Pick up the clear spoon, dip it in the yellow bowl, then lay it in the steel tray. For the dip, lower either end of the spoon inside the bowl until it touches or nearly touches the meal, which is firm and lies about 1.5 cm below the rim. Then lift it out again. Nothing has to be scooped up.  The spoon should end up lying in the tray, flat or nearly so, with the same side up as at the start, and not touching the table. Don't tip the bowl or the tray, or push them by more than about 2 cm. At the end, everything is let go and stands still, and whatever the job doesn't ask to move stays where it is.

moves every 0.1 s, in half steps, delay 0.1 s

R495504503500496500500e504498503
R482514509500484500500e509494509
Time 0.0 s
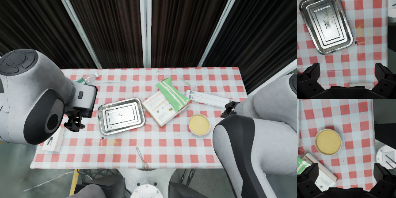C567 R566644281500600501487501401085e551560163 L441645296500600501490501400085e428560177

R460528518500468500500e520490522
R434550528500448500500e529482537
R405574533499428498500e536476556
R382594531497412499500e539470575
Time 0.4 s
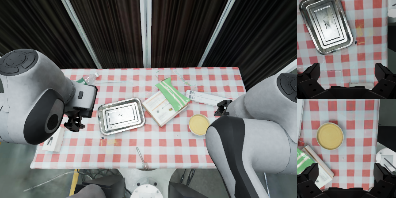C567 R560646283500600502503502400085e553559165 L441645296500600501490501400085e428560177

R362610523497398499500e537468589
R348620512497386499500e530470601
R337626495496378497500e518472609
R333630477496374497500e504476614
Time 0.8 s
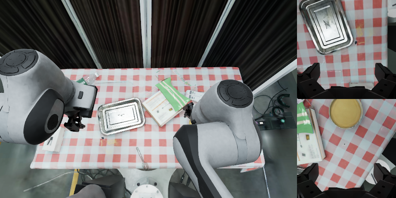C567 R539660287500600502553502415085e558555175 L441645296500600501490501400085e428560177

R334630457496372497500e490480616
R341628440497372499500e477484612
R354624425497374499500e464490604
R370616417497380499500e453496594
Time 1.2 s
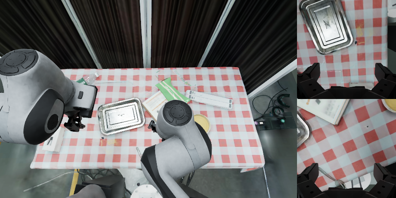C567 R513678280500600502594501465085e558552190 L441645296500600501490501400085e428560177

R390608411497390499500e447500584
R409596413497402499500e446502571
R430582421497416499500e448504557
R450564435499434498500e455506544
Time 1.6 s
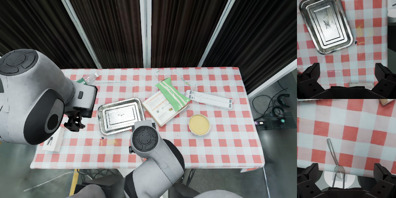C567 R495692267500600501598500520085e552552200 L441645296500600501490501400085e428560177

R470546457500454500500e468504529
R487530478500474500500e480504519
R498518492500486500500
R504512498500492500500
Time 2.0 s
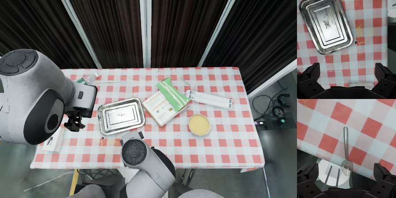C567 R489698260500600500591500541085e548552204 L441645296500600501490501400085e428560177

R504510500
R504510500
R504510500
R504510500
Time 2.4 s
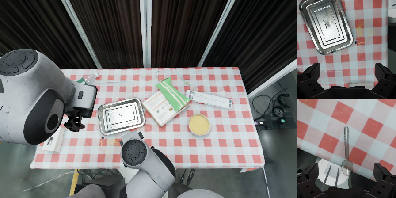C567 R489698260500600500591500542085e547552205 L441645296500600501490501400085e428560177

R504508500
R504508498
R501504497
hold
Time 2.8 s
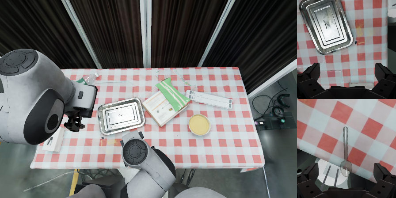C567 R490699260500600500590500543085e547553205 L441645296500600501490501400085e428560177

hold
hold
R496518506500498500464
R493534512500498500464
R493558517500498500468
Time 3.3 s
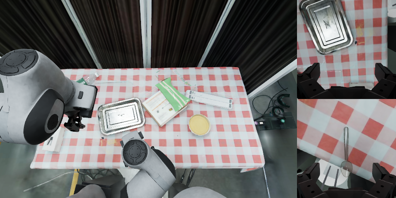C567 R490700260500600500590500544077e546553206 L441645296500600501490501400085e428560177

R491570518499498498477
R489572519499498498487
R488556517
R488548517
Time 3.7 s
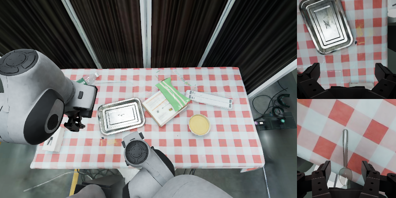C567 R490708261499600500590501544049e539555213 L441645296500600501490501400085e428560177

R487538515
R489534514
R490528512
R490526512
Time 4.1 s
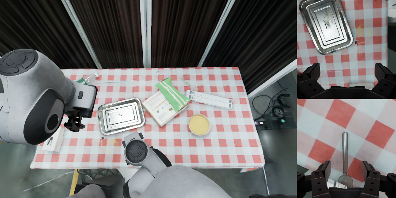C567 R489714262499600500590500545049e534558219 L441645296500600501490501400085e428560177

R492518511
R492518511
R491518509
R491520509
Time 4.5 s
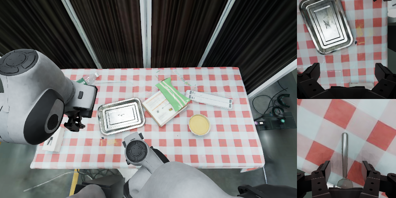C567 R489717262500600500589500545049e532559221 L441645296500600501490501400085e428560177

R491516509
R491510509
R491506509
R489502510
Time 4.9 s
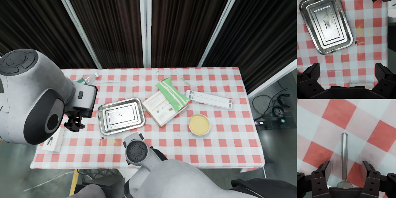C567 R489718262500600500589500545049e530560223 L441645296500600501490501400085e428560177

R491502509
R491502509
R491502509
R491502509
R491502509
R492502506
R495502504
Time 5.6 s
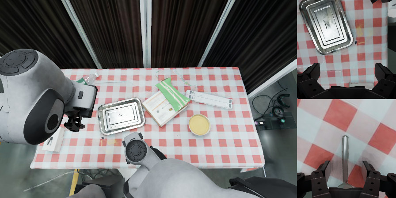C567 R488719263499600500589500545049e530560223 L441645296500600501490501400085e428560177

hold
hold
hold
hold
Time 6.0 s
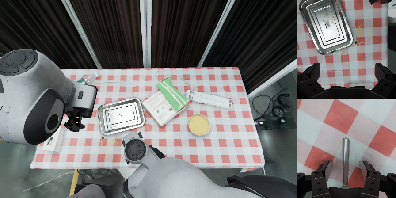C567 R488719263500600500589500545049e529561224 L441645296500600501490501400085e428560177

hold
R501500497499500498460
R501500497499500498460
R501500497499502498460
R501500497500502500464
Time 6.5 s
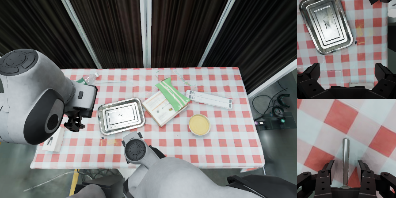C567 R488719263500600500589500546031e529561224 L441645296500600501490501400085e428560177

R501500497500502500474
R499500498500502500483
R501478497500502500491
R504456498500502500492
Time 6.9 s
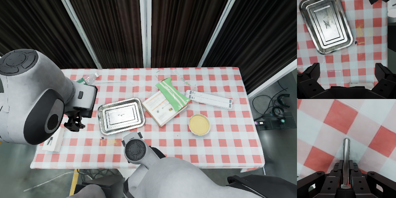C567 R488719264500600501589500546008e530560224 L441645296500600501490501400085e428560177

R521418506500512500493
R537384511503522501493
R553376517508536503493
R566382512512546505493
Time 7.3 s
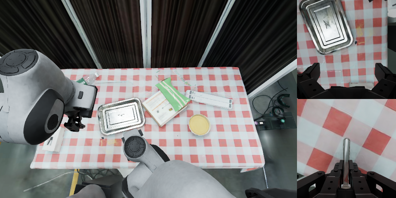C567 R489711266500600501592500540007e535557219 L441645296500600501490501400085e428560177

R580402508512550505493
R587422504512552503493
R589436505512554501493
R590444507512554501493
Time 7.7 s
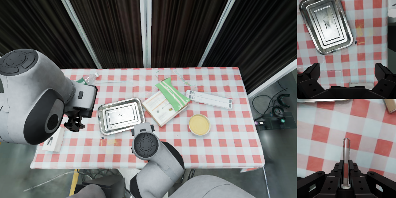C567 R497698271498600508599500517007e549553207 L441645296500600501490501400085e428560177

R589450510513554498493
R589454510513554498493
R590460511514556497493
R591464513513556496493
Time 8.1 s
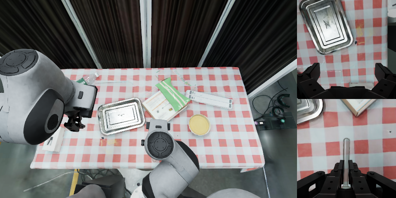C567 R508691275501599514599501490007e556552198 L441645296500600501490501400085e428560177

R594468514513556494493
R594472514514554493493
R593476517513554491493
R594480514513556491493
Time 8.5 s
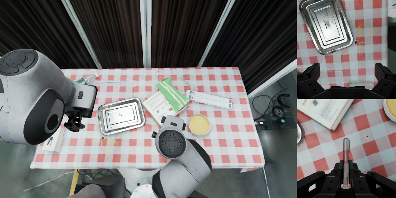C567 R520687280507598519593501463007e557552191 L441645296500600501490501400085e428560177

R595486516511556490493
R595488516511556490493
R596492518510556488493
R594492519509556487493
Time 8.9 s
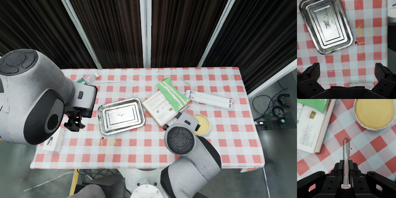C567 R532685284515596521579501439007e555552187 L441645296500600501490501400085e428560177

R591494522509556487493
R589496528508556485493
R587502528506554486493
R586508529505556487493
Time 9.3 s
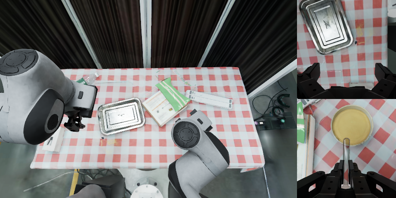C567 R545684288526594521560502420007e551552188 L441645296500600501490501400085e428560177

R584516530502556486493
R582520531502556486493
R580526532502556486493
R581530534500556487493
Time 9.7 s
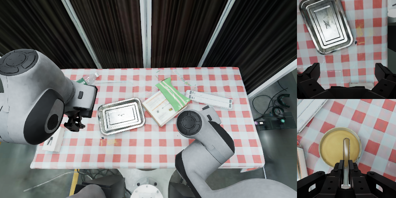C567 R558685293537592516536502407007e550552196 L441645296500600501490501400085e428560177

R581538534498550487493
R579546535497544490493
R565542528498532492493
R554548525497522495493
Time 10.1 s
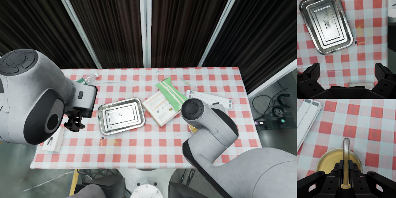C567 R570689297545589507513501401007e552553209 L441645296500600501490501400085e428560177

R545546520496514497493
R541542516496510497493
R530530512496506497493
R522528509
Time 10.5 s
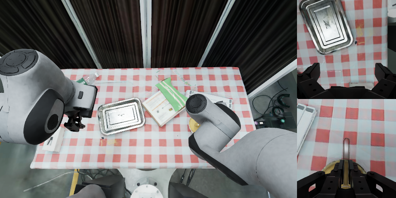C567 R576696300546589503506500400007e557555219 L441645296500600501490501400085e428560177

R515526508
R513524505
R512524503
R511520504
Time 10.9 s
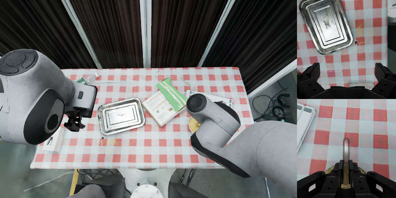C567 R578699301547588502506499400007e559556224 L441645296500600501490501400085e428560177

R508520503
R506520504
R506520504
R504514503
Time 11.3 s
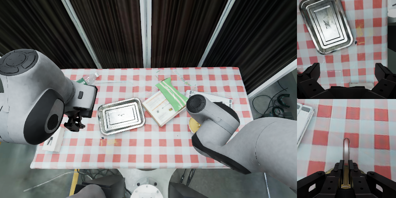C567 R579702301548588502506499400007e560557227 L441645296500600501490501400085e428560177

R504510503
R501504502
R501504502
R501504502
R501504502
R500504500
R500504500
R502504499
R502504499
R502504499
R502504499
R502504499
R500504500
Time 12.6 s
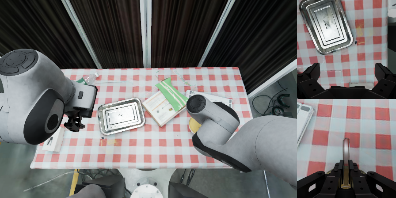C567 R580703302548588502505499400007e560558228 L441645296500600501490501400085e428560177

hold
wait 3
R495482498
R489464501
R457434503501500502493
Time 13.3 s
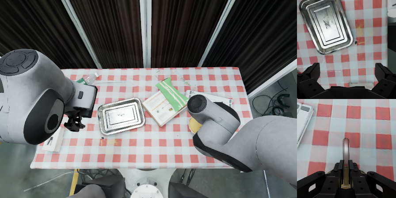C567 R580703302547588502505500400007e560557227 L441645296500600501490501400085e428560177

R427404507500500504493
R411400506498498505493
R405406502498498505493
R406422495496496506493
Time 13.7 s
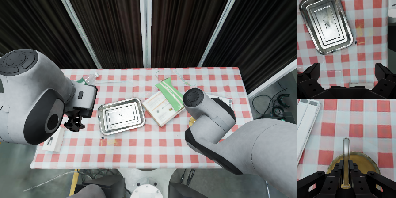C567 R570695305543590503504502400007e557556222 L441645296500600501490501400085e428560177

R432444489495498504493
R432458489495498507493
R425464492493498508493
R412466494492498511493
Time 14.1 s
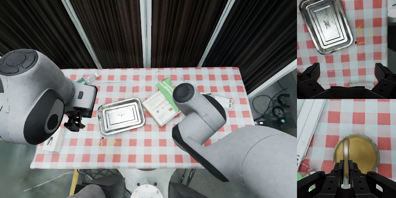C567 R558688306540592504504503400007e553554217 L441645296500600501490501400085e428560177

R426468494493498508493
R420470495494498510493
R415474495494498510493
R406474495493498512493
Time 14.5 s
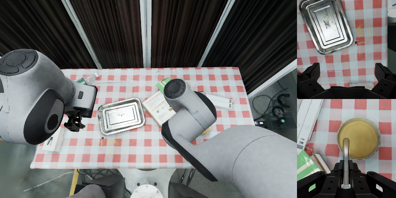C567 R547686308535594504504503400007e551554216 L441645296500600501490501400085e428560177

R421478494492498511493
R417484494492498511493
R413490496492498511493
R401494497491498513493
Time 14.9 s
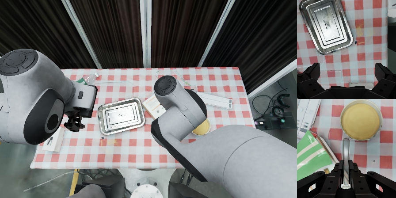C567 R536684309530595505504504400007e549554216 L441645296500600501490501400085e428560177

R417494494492498511493
R413496496492500511493
R409498496493500512493
R398500496491502513493
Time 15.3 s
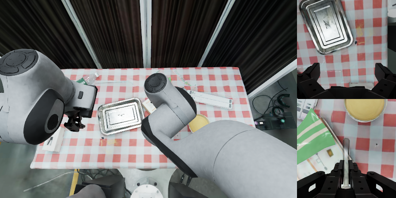C567 R524684310525597505505503400007e548555220 L441645296500600501490501400085e428560177

R415498495492502511493
R411502497492502511493
R407506497493502512493
R396508497491500513493
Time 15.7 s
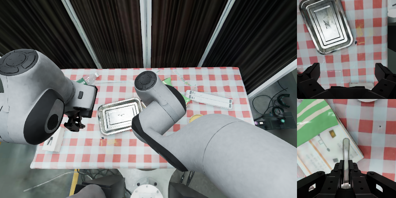C567 R513685312520598504505503400007e547557224 L441645296500600501490501400085e428560177

R413506496493500512493
R410510497493500512493
R408516498494502514493
R395520500495502516493
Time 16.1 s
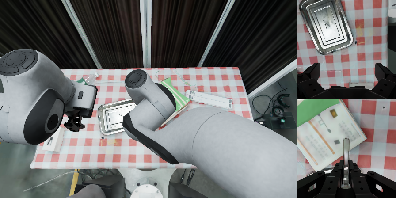C567 R501688313515599503505502400007e546559229 L441645296500600501490501400085e428560177

R411516499495500513493
R408520498495500513493
R407526501495500513493
R399530503496500515493
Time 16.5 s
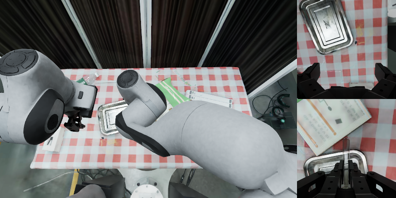C567 R490691314509600502505501400007e544562236 L441645296500600501490501400085e428560177

R420522499496500511493
R422530500496500511493
R421538503497500508493
R427536505497498508493
